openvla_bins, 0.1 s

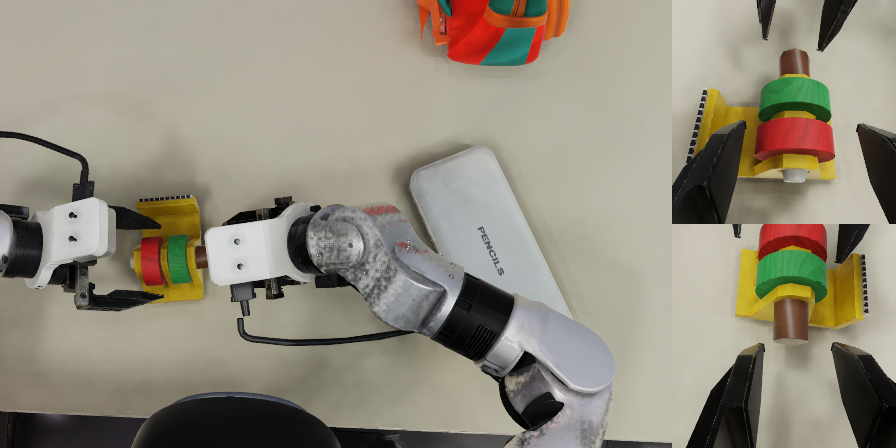R -93 25 884, -71 7 70, -13 -99 -3, 35. L -171 35 881, 83 11 55, 7 95 -30, 60. Camera 913, 0 -28 -96

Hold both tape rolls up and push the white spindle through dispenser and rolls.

134 127 122 128 128 128 114 123 129 121 128 128 128 191
